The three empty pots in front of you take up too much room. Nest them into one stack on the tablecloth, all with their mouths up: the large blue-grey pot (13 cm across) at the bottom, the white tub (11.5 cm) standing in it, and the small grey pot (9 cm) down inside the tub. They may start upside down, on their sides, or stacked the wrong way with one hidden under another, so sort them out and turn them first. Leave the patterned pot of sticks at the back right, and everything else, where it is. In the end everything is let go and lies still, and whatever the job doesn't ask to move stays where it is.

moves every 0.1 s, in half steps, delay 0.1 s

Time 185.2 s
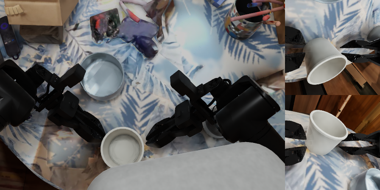C577 R506715264426556463507561579015e594657221 L474716267567555449494437423015e398639233

R520480499510500499500 L488490501506500500500
R520478501510500499500 L488484499508500500500
R520478501508500500500 L490482499508502500500
R522478503508500500500 L490482501508502500500
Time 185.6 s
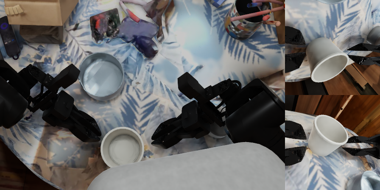C577 R510710264426559467507555583015e599656218 L472714267567557452494440421015e395637232

R522478501508500500500 L490482501508500498500
R518480501508500500500 L490484499508500498500
R520486501504500500495 L492484498508500500500
R524492503500500500495 L496482498508500500500
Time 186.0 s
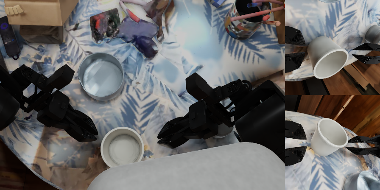C577 R514707264427561470507551586015e602654216 L470711267567559455493444417015e392633230

R528492504 L496480498508500500500
R528492506496500502500 L494480498506500500500
R530492506 L494480500506500500500
R531494508 L494482500508500500500
